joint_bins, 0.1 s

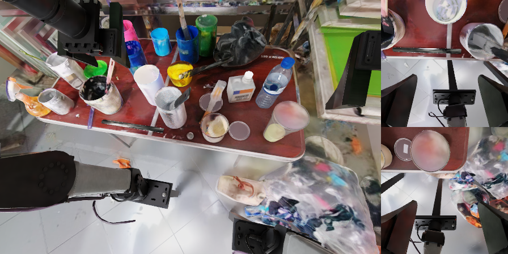R joints -12 87 110 -86 -5 -10, 284 -221 308, 46 6 -89, 15 -99 0, 87. L joints 12 85 109 -86 6 10, 265 304 312, 47 7 -88, 17 -98 1, 87. Camera 52 -3 562, 37 21 -90, 33 -94 -9

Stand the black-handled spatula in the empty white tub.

128 128 128 128 128 128 255 128 126 124 134 137 138 255
